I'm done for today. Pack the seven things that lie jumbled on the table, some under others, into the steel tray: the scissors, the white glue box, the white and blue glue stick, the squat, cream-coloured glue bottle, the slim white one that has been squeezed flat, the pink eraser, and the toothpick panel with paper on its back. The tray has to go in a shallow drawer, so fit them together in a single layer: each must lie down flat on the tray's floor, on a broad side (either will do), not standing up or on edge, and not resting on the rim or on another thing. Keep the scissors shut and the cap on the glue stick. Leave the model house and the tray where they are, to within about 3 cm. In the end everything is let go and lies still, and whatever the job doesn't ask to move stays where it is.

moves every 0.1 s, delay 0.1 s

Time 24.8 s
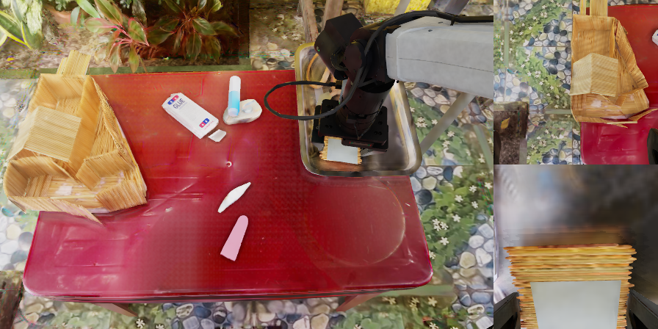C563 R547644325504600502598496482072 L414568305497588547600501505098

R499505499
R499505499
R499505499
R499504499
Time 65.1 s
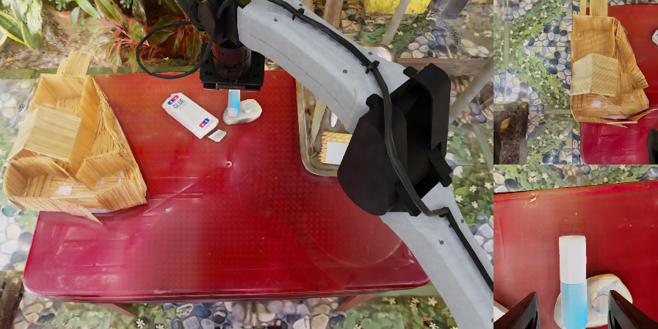C563 R498634354498595531600503496048 L414568305497588547600501505098

R500530497496500497500
R500529496496500497500
R500529496496501497500
R500530496496501497500
R500529496496500497500
R501527496496500497500
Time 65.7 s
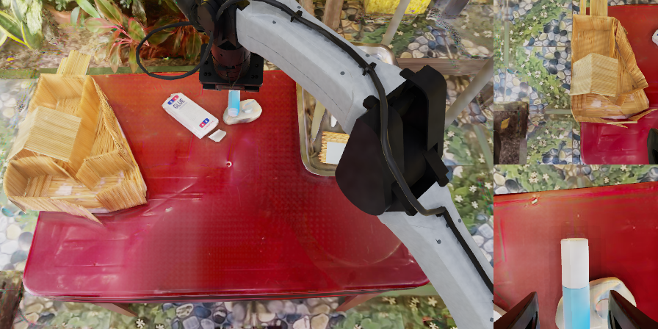C563 R497637355499595530600503496048 L414568305497588547600501505098

R500519496497500498500
R500509498
hold
R498498499
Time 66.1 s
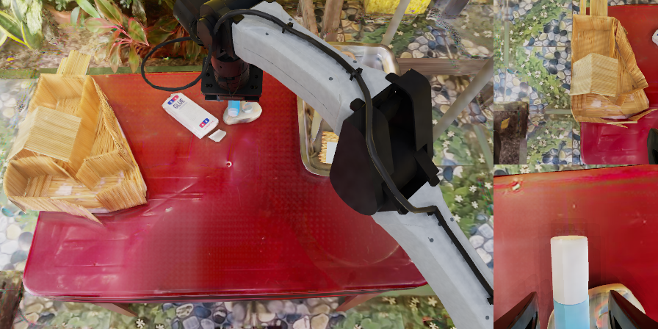C563 R498642354501596528600500495048 L414568305497588547600501505098

R499498499
R499498499
R500498499
R500497500
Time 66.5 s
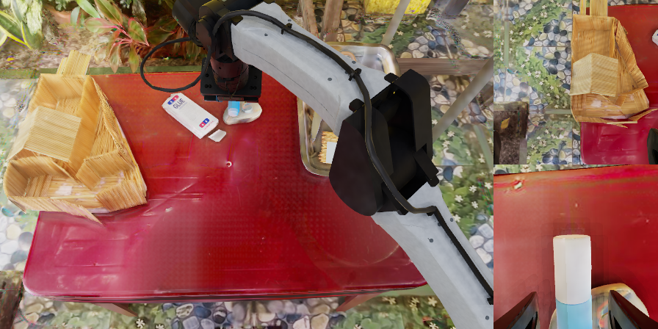C563 R498643354501596528600500496048 L414568305497588547600501505098

R500497500
R500497500
R500497500
R500497500
R500497500500500500463
R500497500500500500463
R499497500500500501481
R500499500500500501490
